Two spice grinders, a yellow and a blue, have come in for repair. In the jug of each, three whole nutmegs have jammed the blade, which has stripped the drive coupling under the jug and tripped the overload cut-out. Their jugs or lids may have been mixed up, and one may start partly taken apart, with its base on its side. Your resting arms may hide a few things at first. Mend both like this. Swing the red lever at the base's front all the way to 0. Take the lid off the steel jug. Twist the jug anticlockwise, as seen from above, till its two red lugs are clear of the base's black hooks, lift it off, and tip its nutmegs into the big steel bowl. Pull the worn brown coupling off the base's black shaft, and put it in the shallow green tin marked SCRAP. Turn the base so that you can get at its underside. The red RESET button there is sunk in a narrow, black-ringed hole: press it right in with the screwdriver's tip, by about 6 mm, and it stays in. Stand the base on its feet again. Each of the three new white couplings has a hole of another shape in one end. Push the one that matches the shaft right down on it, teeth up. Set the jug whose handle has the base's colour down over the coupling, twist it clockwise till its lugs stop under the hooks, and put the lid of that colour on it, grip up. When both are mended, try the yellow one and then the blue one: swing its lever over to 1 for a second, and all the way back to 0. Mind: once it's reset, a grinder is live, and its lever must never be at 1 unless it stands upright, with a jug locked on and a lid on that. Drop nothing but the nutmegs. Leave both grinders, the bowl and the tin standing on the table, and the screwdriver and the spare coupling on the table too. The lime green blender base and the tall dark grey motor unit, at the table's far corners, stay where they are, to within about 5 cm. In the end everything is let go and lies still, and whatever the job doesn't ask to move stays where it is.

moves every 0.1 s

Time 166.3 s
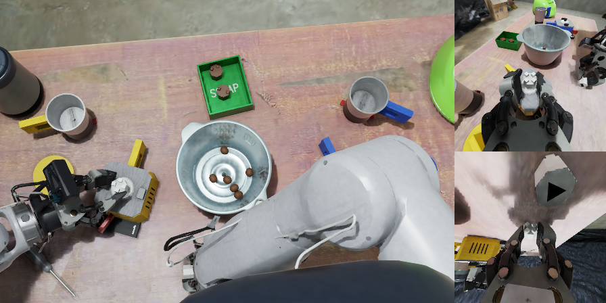C578 R484768251473596498509500400026e538639270 L454744288585527545548495412026e392659221

R501501501
R502501501
R502501501
R502501501
R502501501
R502501501
R502501501
R502501501
R502501501
R502501501
R502501501
R502501501
R502501501
R503487502501501501490
R504473502
R509465506501505505490
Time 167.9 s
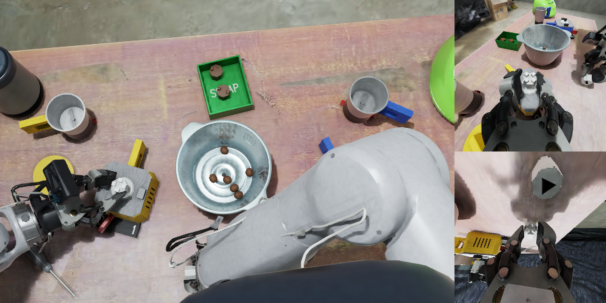C578 R485762251471596499508501400026e541634272 L454744288585527545548495412026e392659221

R514465511501508509490
R516474510500507508490
R516475511501508508490
R518471511501510510490
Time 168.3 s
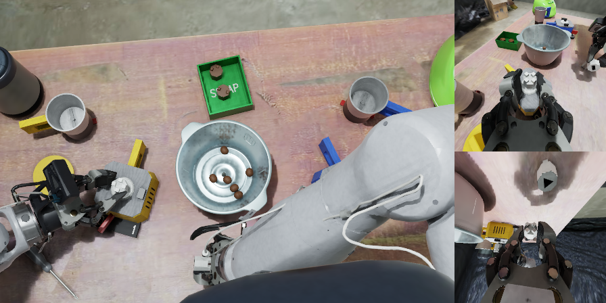C578 R490751255460591503497502400026e552627276 L454744288585527545548495412026e392659221

R518474509501509509490e524477504
R521476512501509510490e523478502
R526476514501509511490
R524482512500508508490
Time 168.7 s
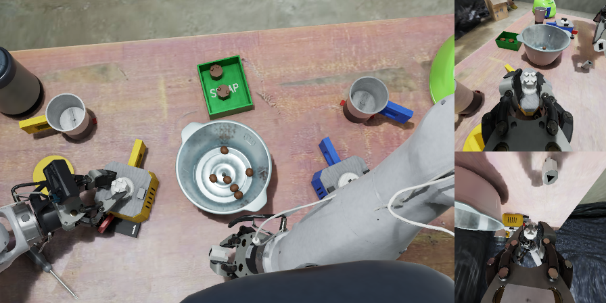C578 R498741259447584509485501401026e563620278 L454744288585527545548495412026e392659221

R525486513500508508490e526489500
R528486515499509511490e527490498
R527491514499508508490
R528495515499508509490
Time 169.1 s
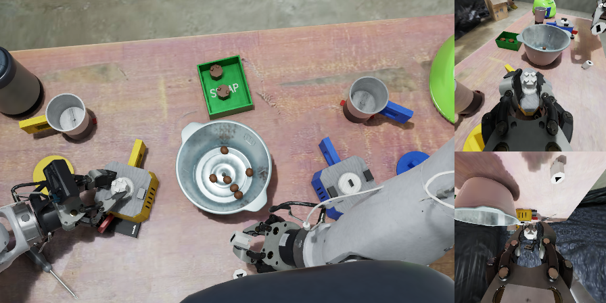C578 R506737264439578513475497403026e572617278 L454744288585527545548495412026e392659221

R530495515499508512490e522501498
R532499515499508509490e512500499
R532501515499507508490
R532500518499508510490
